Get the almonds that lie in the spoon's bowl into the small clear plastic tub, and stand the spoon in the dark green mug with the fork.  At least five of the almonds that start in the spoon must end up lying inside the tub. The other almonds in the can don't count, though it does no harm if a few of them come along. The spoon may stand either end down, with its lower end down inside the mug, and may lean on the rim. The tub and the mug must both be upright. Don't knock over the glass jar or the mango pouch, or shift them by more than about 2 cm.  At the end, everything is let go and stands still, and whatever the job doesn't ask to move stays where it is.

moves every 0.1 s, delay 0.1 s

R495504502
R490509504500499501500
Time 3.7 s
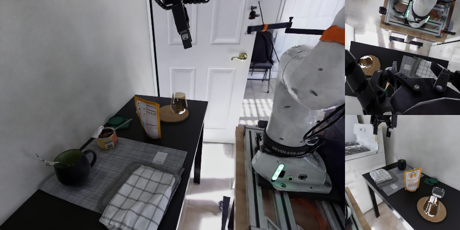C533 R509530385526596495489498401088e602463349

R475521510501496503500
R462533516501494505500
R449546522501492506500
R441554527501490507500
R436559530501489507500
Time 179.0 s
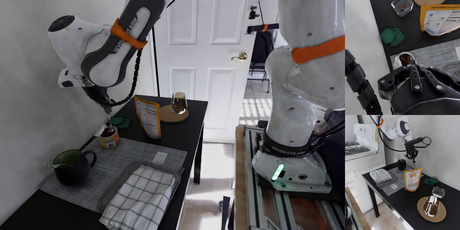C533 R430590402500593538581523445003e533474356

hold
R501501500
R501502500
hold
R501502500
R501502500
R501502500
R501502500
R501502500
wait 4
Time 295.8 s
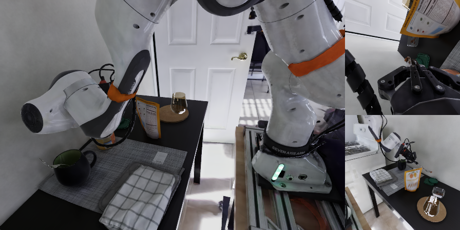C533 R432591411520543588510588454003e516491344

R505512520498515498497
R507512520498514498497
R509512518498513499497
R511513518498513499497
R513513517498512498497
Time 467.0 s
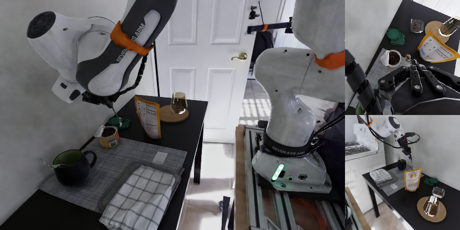C533 R437580395503583556599492506003e539473336

hold
hold
R498500502
R498500501
R498500501
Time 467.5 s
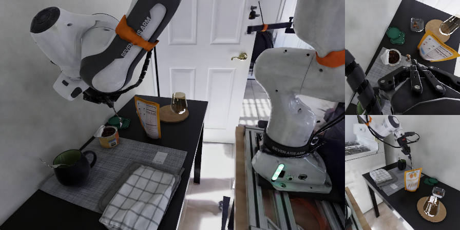C533 R438579395502584555600493506003e541471338

R498500501
R498500502
R498500502
R498500502
R498500502
R498500502
R498500502
R498500501
R498499501
R498499501
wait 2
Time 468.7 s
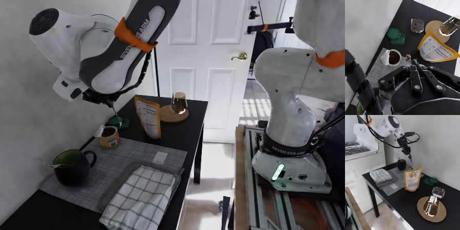C533 R437579395502583556600493506003e540472337

hold
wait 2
R501501499499502501497
R502501498499504502497
R503502496497509505497
R505503493495514507497
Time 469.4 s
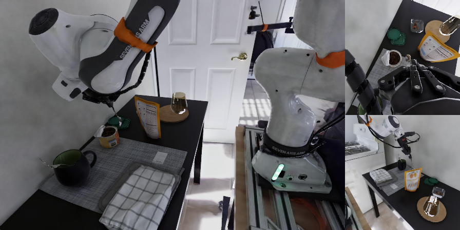C533 R437579395502583556600494504003e540472337

R506504490493518509497
R507504489492521510497
R508504487492522511497
R509503486492523511497
R510503485491523511497
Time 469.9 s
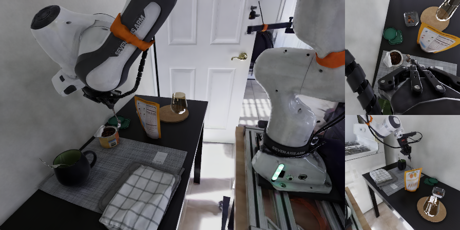C533 R438580394504587550598507481003e540472337

R511504484491523511497
R513504483490523511497
R514505482490523512497
R514505481489523512497
R514505481489523513497
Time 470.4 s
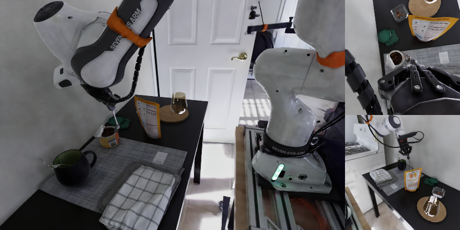C533 R439581391504590543586519453003e541471338

R514505480488523513497e520486522
R514506480488522513497e521485524
R514506479488522513497
R513506478487522514497
R513505478487522514497
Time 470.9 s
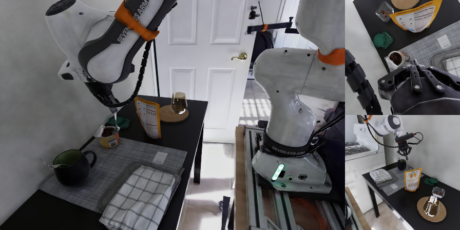C533 R441582388501593536565527429003e545468341

R513505478487522514497
R514506478487522513497
R514506479487522513497
R513507480488522513497
R513508482488522513497
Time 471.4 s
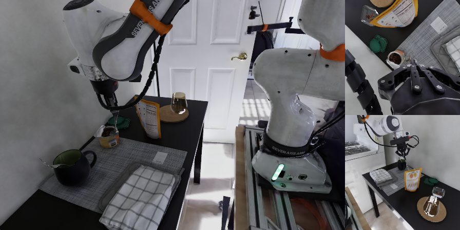C533 R443584385494596529536529411003e550466345

R512509484488521513497
R512509486489521513497
R512510487489521512497
R512510488489521512497
R511510488489521512497
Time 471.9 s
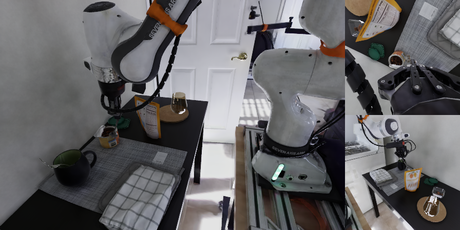C533 R445586384485596523503524403003e554464350

R511510488489520513497
R510510488489520513497
R511510487489520513497
R510510487489521512497
R510510488489521512497
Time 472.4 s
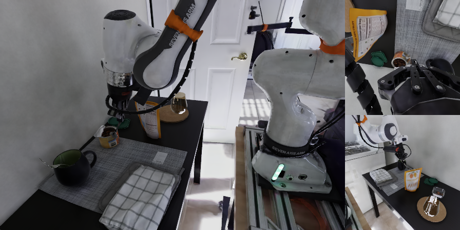C533 R446589383475594521472514405003e556463355

R509513488489519512497
R509517490490518511497
R508520492492513508497
R507520496495510505497
R505519499498506503497
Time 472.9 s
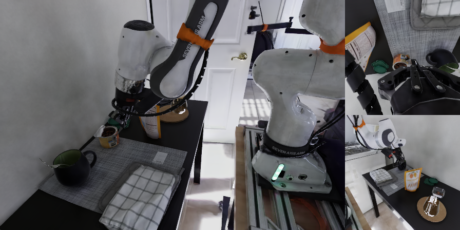C533 R448594381466593517449498414003e556463355

R504518500500503501497
R504514501
R504513501
R504512501
R504512500
